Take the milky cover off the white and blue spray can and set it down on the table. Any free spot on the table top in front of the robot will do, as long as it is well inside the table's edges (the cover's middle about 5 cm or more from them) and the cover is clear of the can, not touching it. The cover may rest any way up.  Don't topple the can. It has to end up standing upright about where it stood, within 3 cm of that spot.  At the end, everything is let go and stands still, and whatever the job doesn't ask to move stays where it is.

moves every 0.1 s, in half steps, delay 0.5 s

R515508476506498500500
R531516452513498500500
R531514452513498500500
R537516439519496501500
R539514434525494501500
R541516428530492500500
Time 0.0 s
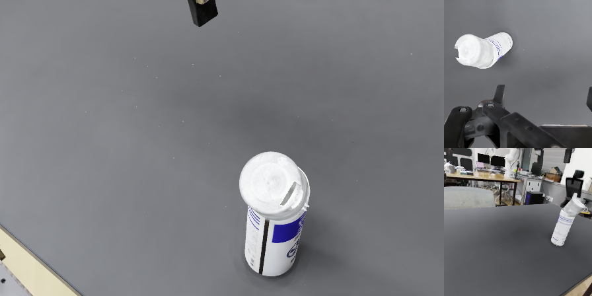C558 R492608356517598486438521575089e415506271

R542522422534492500500
R540524421536492500500
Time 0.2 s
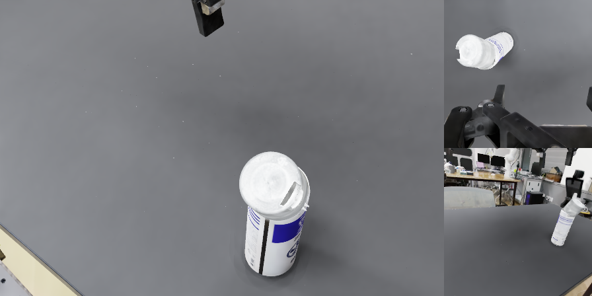C558 R495610352516598489438519576089e415506270

R536526426536492500500
R534530430536492500500
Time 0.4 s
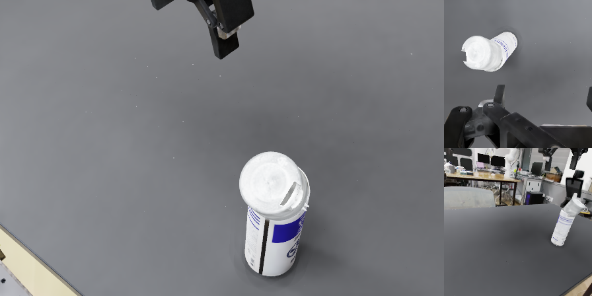C558 R497611349516598491437517576089e414506268

R533532440532492499500
R529530451528494500500
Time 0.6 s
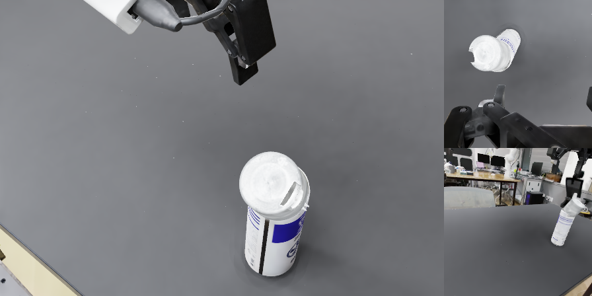C558 R501613344515599498436512576089e413507265

R523526461522494499500
R518518475518496498500
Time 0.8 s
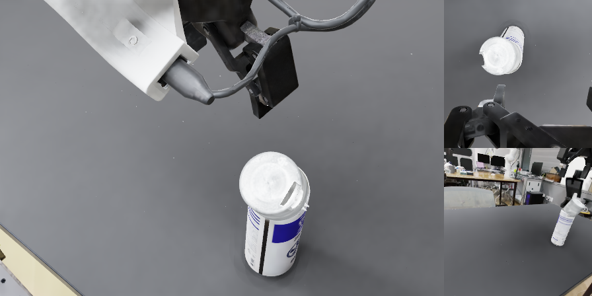C558 R505615338515599506435505576089e412508261

R514516486513496499500
R510518495511496498500
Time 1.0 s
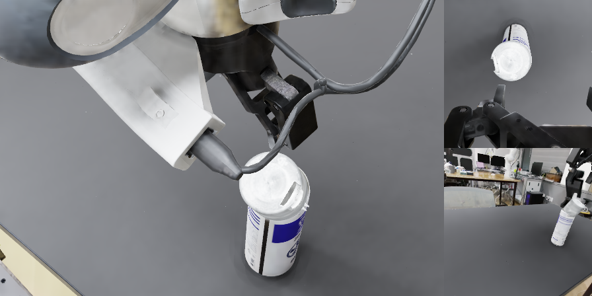C558 R508618333514598514434499575089e411509258

R509520499509498499500
R508522501507498498500
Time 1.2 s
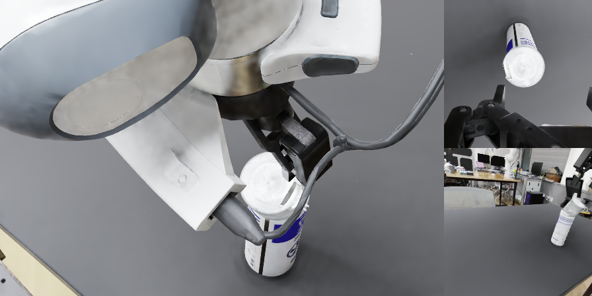C558 R510621329513597520433494574089e412509256

R510522502506498500500
R511522500506498500500
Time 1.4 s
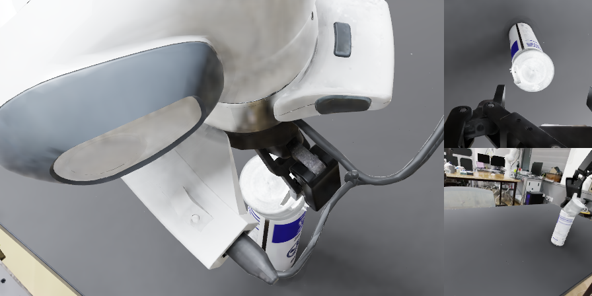C558 R511622326513596523433491573089e413509254

R513520500504498500500
R511518500
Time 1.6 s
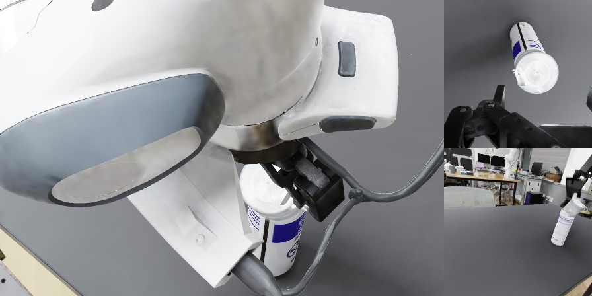C558 R512624325513596526432490573089e413509254

R510512502
R508508503
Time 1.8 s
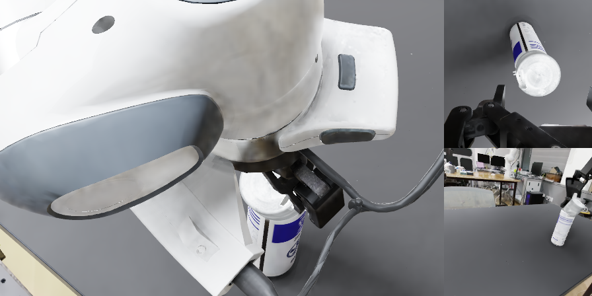C558 R512625325513596526432489573089e414509254

R507504505
R507502505
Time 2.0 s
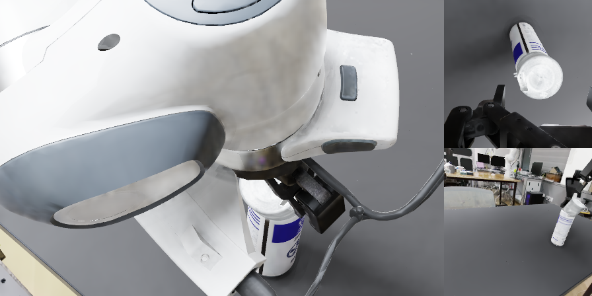C558 R513627324513595527432488572089e416509254

R507502505
R507502505
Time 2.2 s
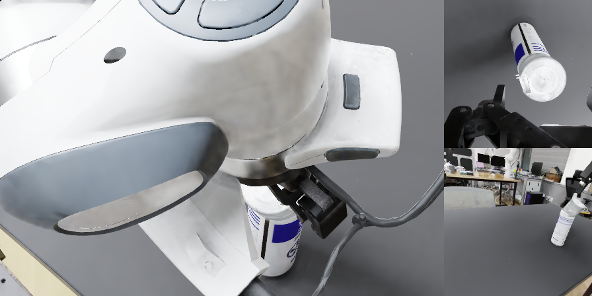C558 R513627324513595527432488572089e416509255

R505502504
R503502503
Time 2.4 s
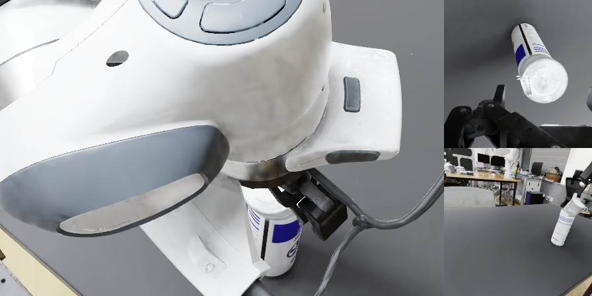C558 R513628324513595527432489572089e417508255

hold
hold
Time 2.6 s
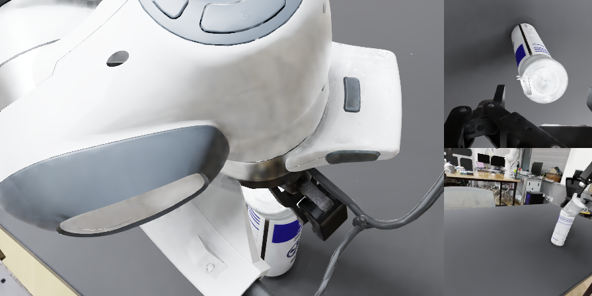C558 R513628324513595527432488572089e417508255

hold
hold
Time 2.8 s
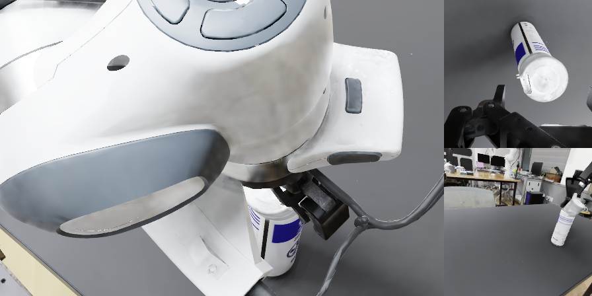C558 R513628324513595528432488572089e417508255

hold
R501504503
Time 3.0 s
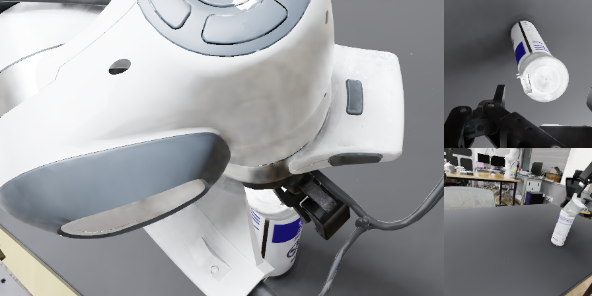C558 R514628325513595528432488572089e418508255

R500510504
R502514507502500501500
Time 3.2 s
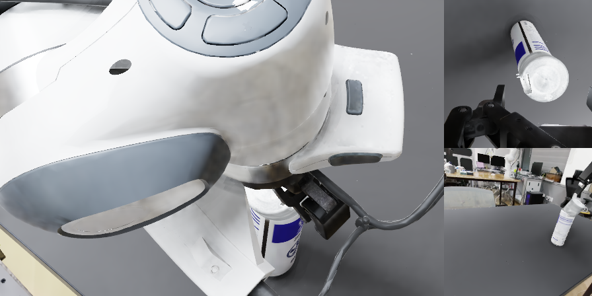C558 R514628325513595529431488572089e418508255

R502520507
R500516504
R500518504
R500518504
R500520504
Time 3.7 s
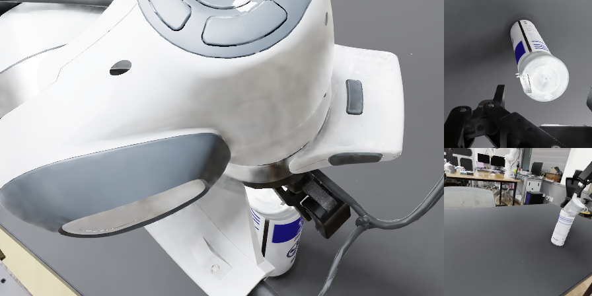C558 R514629325513595529432488572089e419508256

R500522504
R499518504499498502500
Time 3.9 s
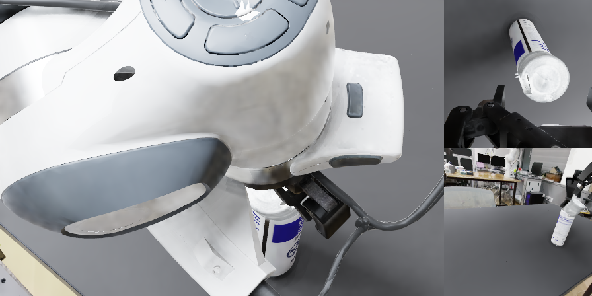C558 R514630326513595529432487572089e420508256

R499518504
R500518504
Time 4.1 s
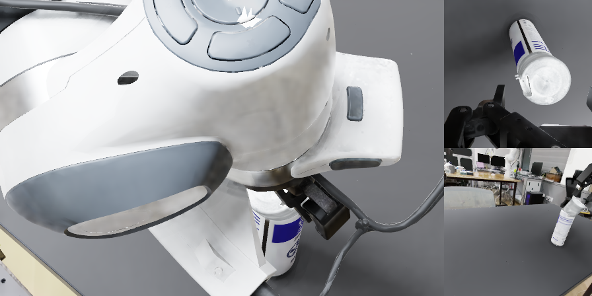C558 R514631326513595529432487572089e421507257

R502518505
R504520506
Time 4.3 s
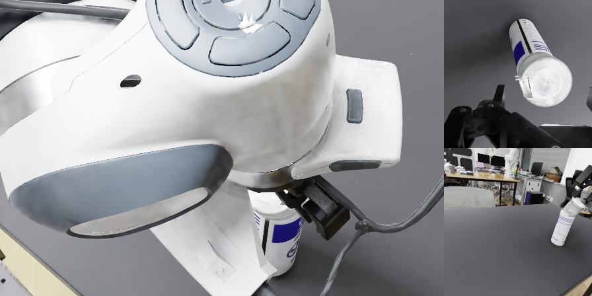C558 R514632326513595530432487572089e423507258

R502516505
R502516505
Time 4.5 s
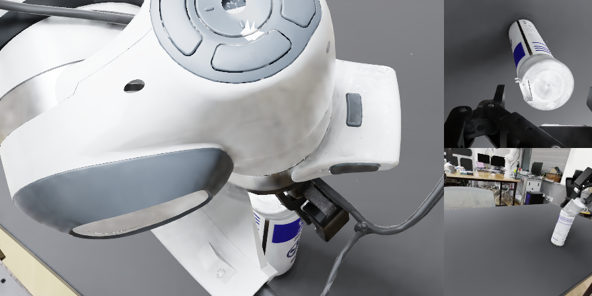C558 R514633327513595530431487572089e424507258

R504516506
R504516506
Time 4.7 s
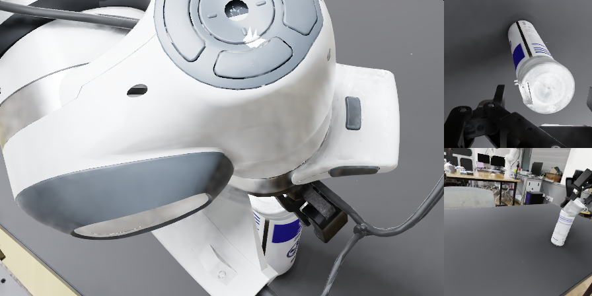C558 R514635327512595530431486571089e426506259

R506518507
R504514506
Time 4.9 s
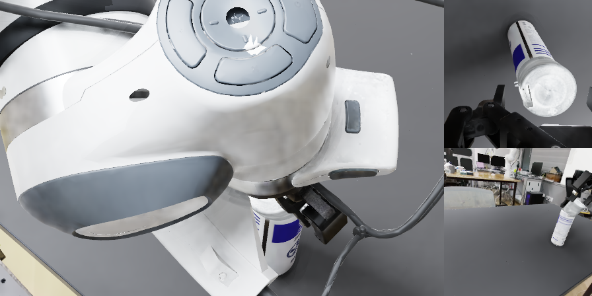C558 R514636327512595530431486571089e427506260

R505510504
R505504504
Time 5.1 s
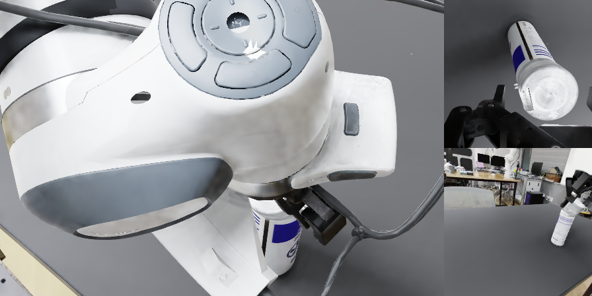C558 R514637328512595530431486571089e429506261

R506500502
R504498501
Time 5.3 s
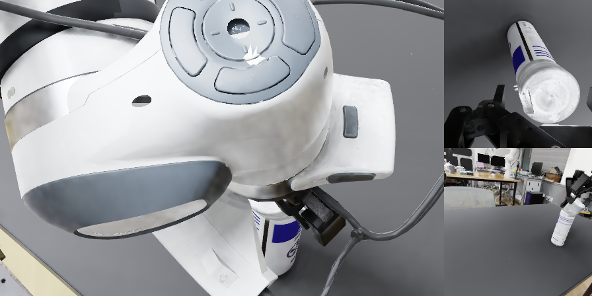C558 R514638328512595530431486571089e430506262

R503498503
hold
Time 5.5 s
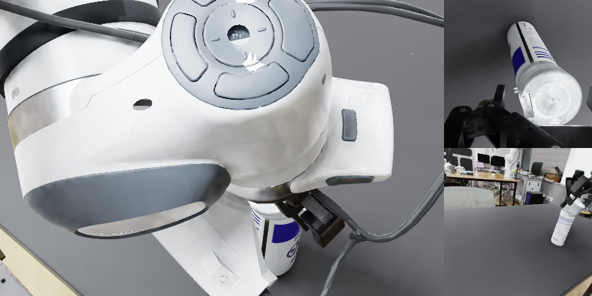C558 R514640328512595530431486571089e431506263

hold
hold
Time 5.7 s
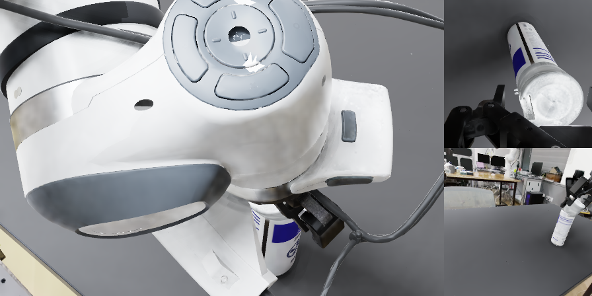C558 R514640328512595529431487571089e432506263

hold
hold
hold
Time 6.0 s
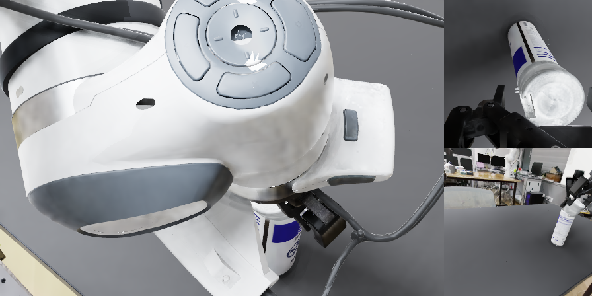C558 R515640328512595530431487571089e432506263

hold
R498500499500500500460
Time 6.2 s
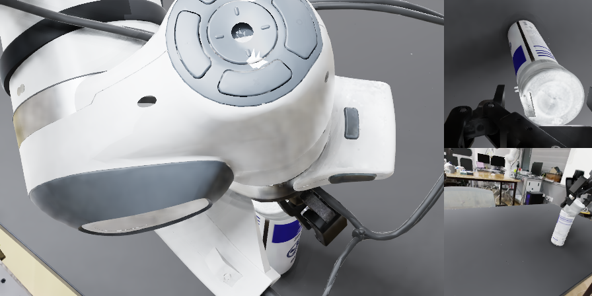C558 R515640329512595529431487571089e432506263

R498500499500500500460
R498500499500500500460
R498500499500500500460
R498500499500500500460
R498500499500500500460
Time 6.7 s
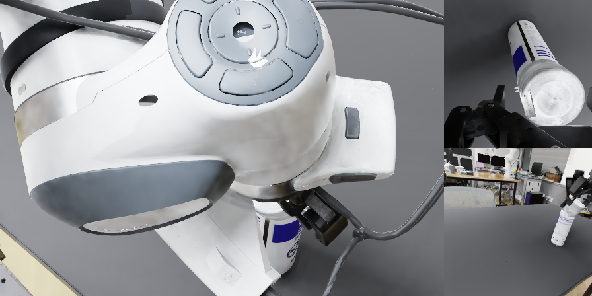C558 R515640329512595529431487571088e432505264

R498500499500500500460
R498500499500500500460
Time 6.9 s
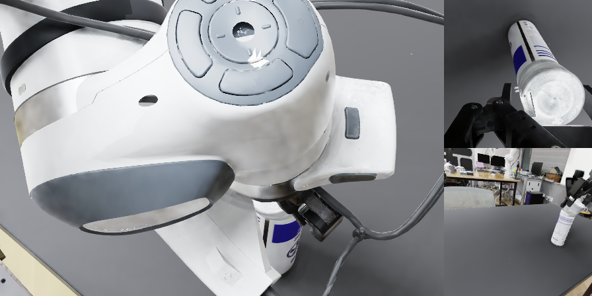C558 R515640329512595529431487571071e432505264

hold
hold
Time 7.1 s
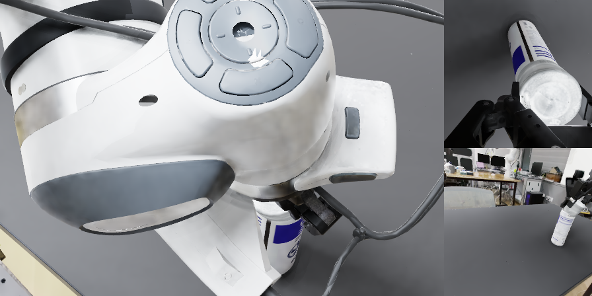C558 R515640329512595529431487571059e432505264

hold
hold
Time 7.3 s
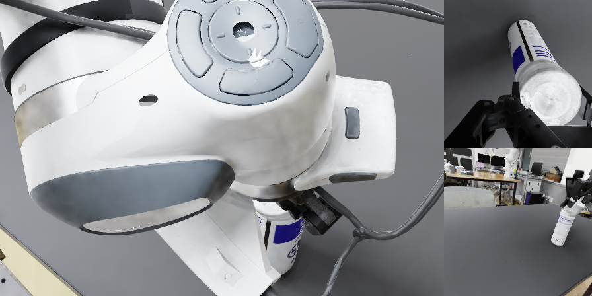C558 R515640329512595529431487571059e432505264

R497478497
R496456494
R488416504497500501490
R484380515495502502490
R468386535492502505490
R453408547487502506490
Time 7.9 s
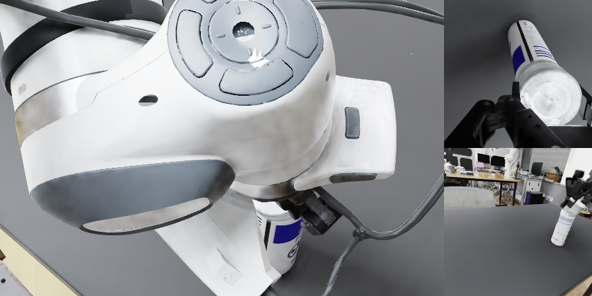C558 R515640329512595529431487571059e432505264

R442438553483502506490
R457466535483502505490
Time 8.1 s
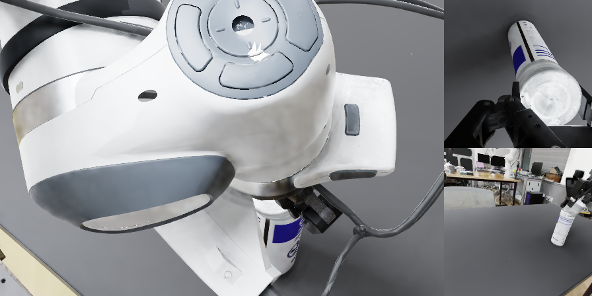C558 R515638329512595529431487571059e430506263

R461494537481504506490
R460514541480504508490
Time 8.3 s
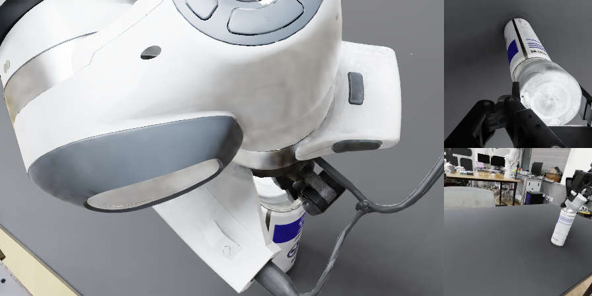C558 R513631331510596528431487571059e425506260

R453528551478504509490
R464526544480502508490
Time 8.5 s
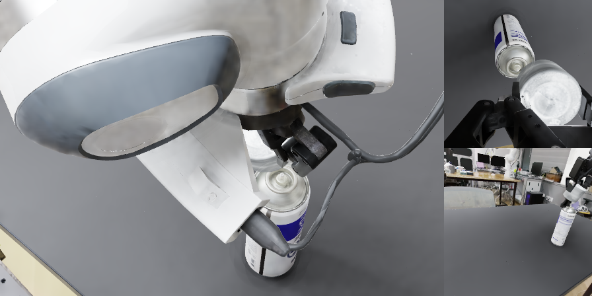C558 R510624335509596526431487571059e419507258

R471540543478502509490
R475554540478502509490
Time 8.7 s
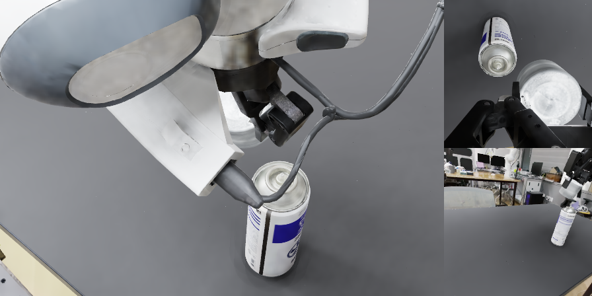C558 R506622339507597523431488571059e418507259

R473566543475502510490
R481556535478502509490
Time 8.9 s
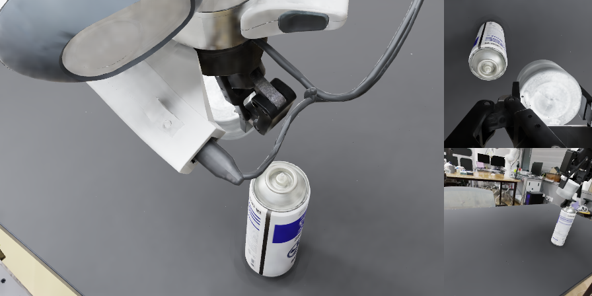C558 R502623342506598520431489572059e418507260

R486566533480502508490
R492574529480504508490
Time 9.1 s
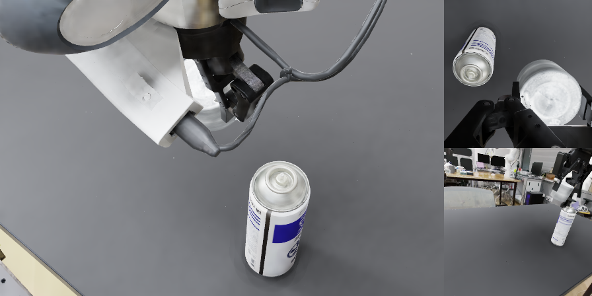C558 R498625346504599516431491572059e420506263

R492586529480504508490
R499570527483504505490
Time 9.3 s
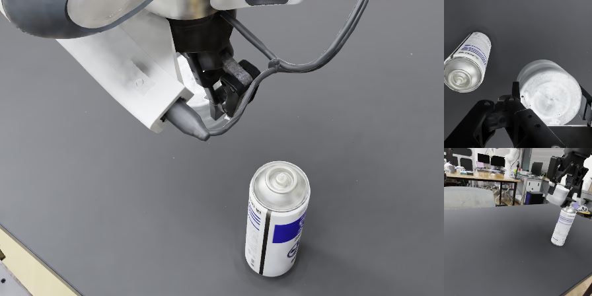C558 R494630349501599511431493572059e424505269

R503578527489502502490
R506584525491502501490
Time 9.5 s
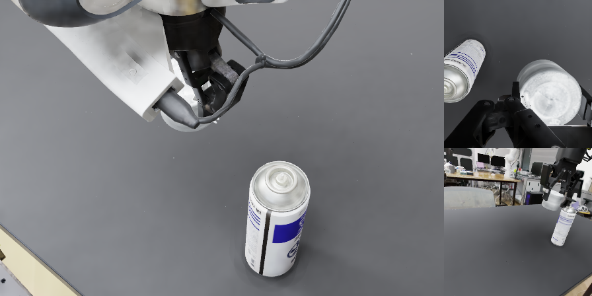C558 R493634351499600507431494572059e426504273

R505594521491502501490
R504578518494504500490
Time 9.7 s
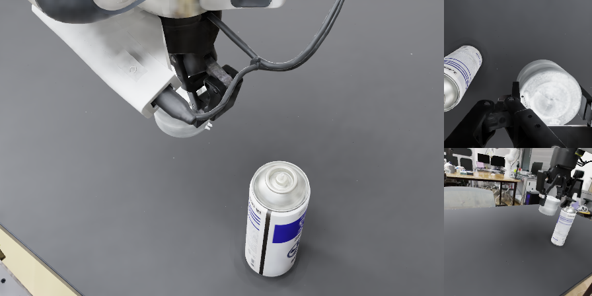C558 R490640352496600501432496573059e431504280

R506582519
R506584517
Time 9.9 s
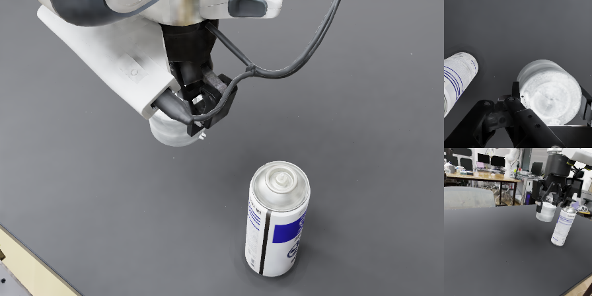C558 R489644353494600498432497573059e434505284

R506586517
R505578515
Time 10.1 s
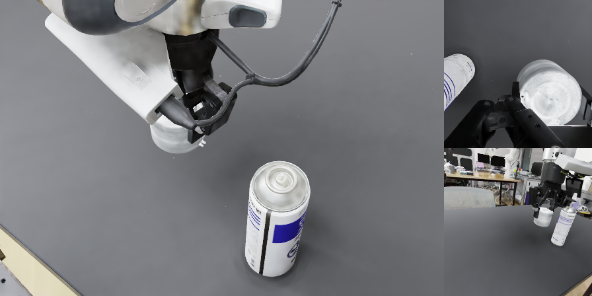C558 R489651354493600496431498573059e439506291

R505570515
R507558515
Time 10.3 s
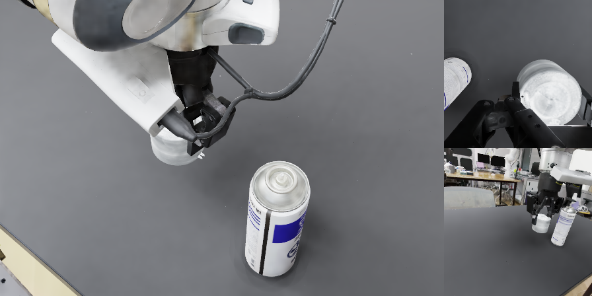C558 R489657354493600494431499573059e442507296

R507548515
R507540515
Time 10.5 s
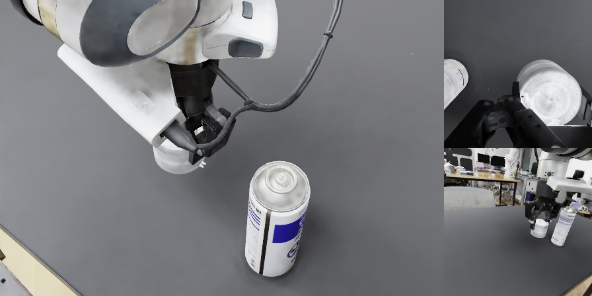C558 R489662354493600494431500573059e445509299

R507534515
R506528513
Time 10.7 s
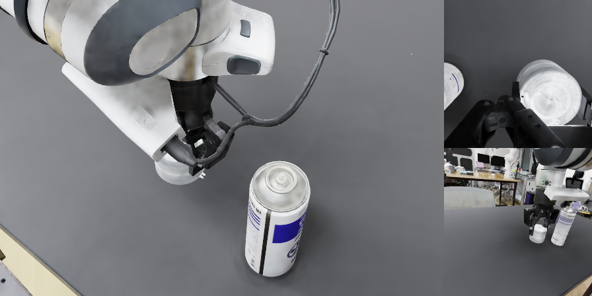C558 R489667354493600494432500573059e448511304

R506522513
R507520511
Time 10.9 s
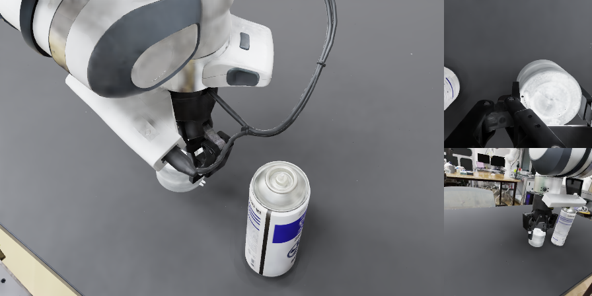C558 R489672354493600493432500573059e450513307

R507520511
R507522511
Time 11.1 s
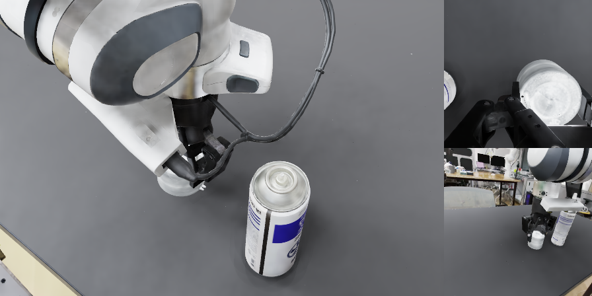C558 R489674355493600493432501573059e452514310

R507516511
R507512511
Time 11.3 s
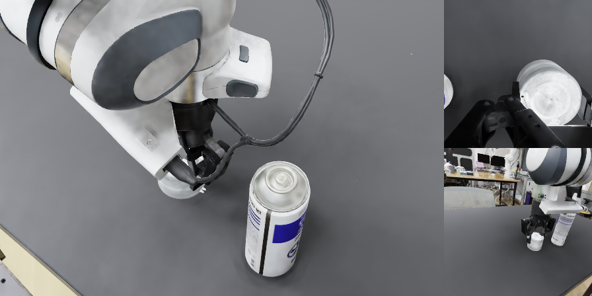C558 R489676355493600493432501573059e453515311

R509506510
R509504510
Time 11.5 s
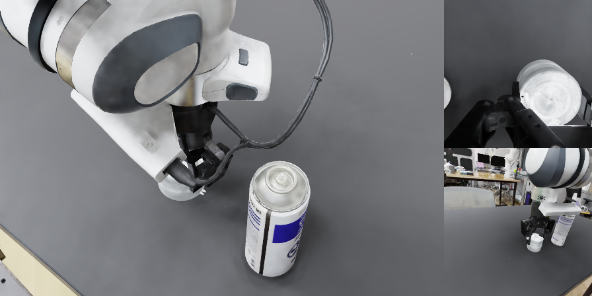C558 R489678355493600493432501573059e454516312

R507502509
R507502509
